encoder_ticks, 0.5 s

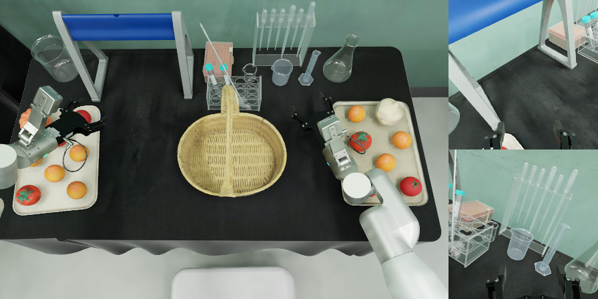R joints 10 34 -28 -82 16 -7 -1, 577 -200 89, 93 35 -10, 36 -87 32, 71. L joints -12 59 18 -85 -35 13 -30, 532 363 114, 76 -41 -50, -54 -83 -15, 71. Camera 153 -1 857, 35 3 -93, 3 -100 -2
2158,2440,1732,1116,2235,1965,2035,71,1912,2718,2251,1080,1655,2193,1708,71

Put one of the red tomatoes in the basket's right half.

2158,2440,1732,1116,2235,1965,2035,71,1658,2748,2366,1358,1756,2244,1362,71
